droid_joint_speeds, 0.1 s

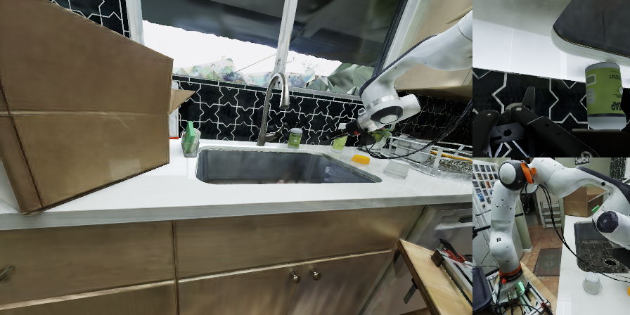R joints -14 20 -41 -114 96 147 -105, 550 479 333, 30 74 -61, -92 38 1, 88. Camera -426 471 460, 81 49 -33, 54 -83 10

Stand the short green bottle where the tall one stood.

[0.13, 0.15, 0.16, 0.16, 0.21, 0.21, 0.02, 0.00]
